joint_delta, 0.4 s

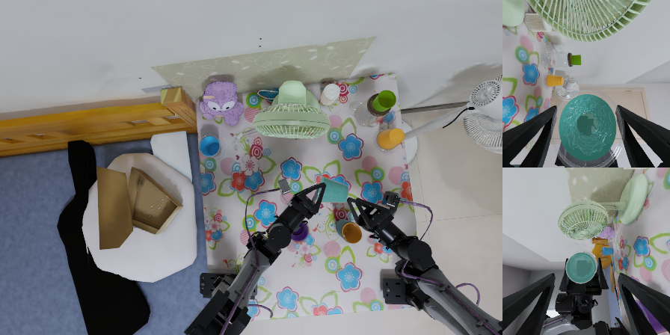R joints 33 76 18 57 -13 90, 294 -74 217, 69 72 -3, -2 -2 -100, 84. L joints -39 90 30 59 4 -90, 334 29 224, 74 -67 -1, 1 0 100, 81. Camera 329 162 1057, 7 7 -99, 1 -100 -7

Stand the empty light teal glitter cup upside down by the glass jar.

R501504494517503503500 L501507492512498498498
